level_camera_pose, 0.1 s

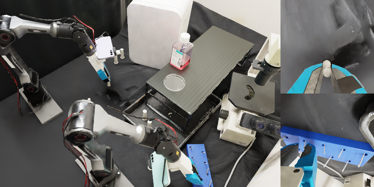R 223 861 258, 54 84 -10, -4 14 99, 15. L -166 831 747, 28 96 4, 17 -1 -98, 12. Camera 904, 0 79 62, 100 0 0
R556715315554584490496514599015 L459708437528596504517499402012

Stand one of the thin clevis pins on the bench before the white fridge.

L465707444527596510532500405000
